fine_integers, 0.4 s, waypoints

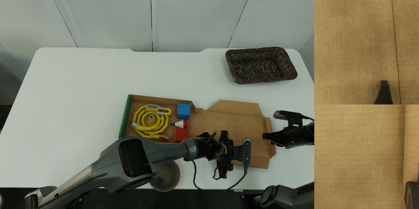R 225 -445 32, 18 2 -98, -14 -99 -5, 4. L 172 -263 18, 6 -56 -83, -97 17 -18, 56. Camera -1 17 750, 49 -1 -87, -2 -100 0
22486,-44454,3194,-30836,2276,-2843,364,17182,-26332,1826,17049,-21324,7063,5594

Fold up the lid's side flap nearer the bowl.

22211,-44188,2998,-30774,2286,-2757,0,18560,-26824,3603,17200,-20496,5967,5178
